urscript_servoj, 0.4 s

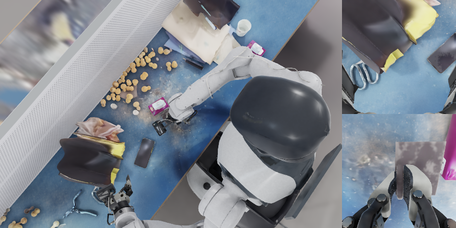R joints -25 -79 3 -86 -34 6 78, 338 62 56, 5 15 -99, 95 -32 0, 8. L joints 103 -68 -137 -112 33 -50 -66, 352 456 217, 75 -30 -58, -38 -92 -2, 121. Camera 231 215 1411, 9 -12 -99, -79 -62 0
servoj([-0.4438, -1.3835, 0.0603, -1.4988, -0.5922, 0.1035, 1.3545]) # right
rq_move(237) # right
servoj([1.7893, -1.1868, -2.3887, -1.9614, 0.5757, -0.8652, -1.1468]) # left
rq_move(0) # left

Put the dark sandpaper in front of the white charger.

servoj([-0.4180, -1.4605, -0.0219, -1.3671, -0.5506, 0.0911, 1.2624]) # right
rq_move(255) # right
